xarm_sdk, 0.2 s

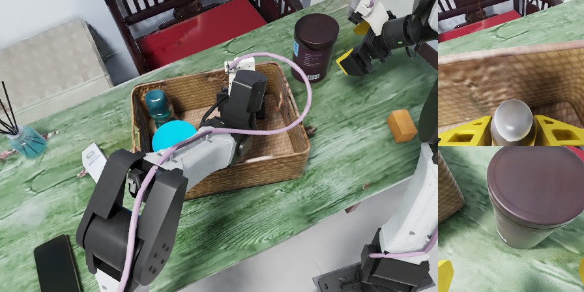R 452 -380 154, 60 45 -66, 66 -74 9, 94. L 459 -121 106, 84 -25 -48, -30 -95 -2, 30. Camera -6 -1 710, 49 -4 -87, -28 -95 -11
right.set_servo_cartesian([451.8, -380.4, 153.9, 172.0, -47.8, 47.7])
right.set_gripper_position(842)
left.set_servo_cartesian([458.7, -121.2, 106.1, -177.2, -61.0, -19.7])
left.set_gripper_position(273)

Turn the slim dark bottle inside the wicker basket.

right.set_servo_cartesian([451.9, -380.4, 154.2, 171.9, -47.9, 47.7])
right.set_gripper_position(850)
left.set_servo_cartesian([452.6, -153.8, 128.6, -178.3, -62.8, -34.1])
left.set_gripper_position(154)
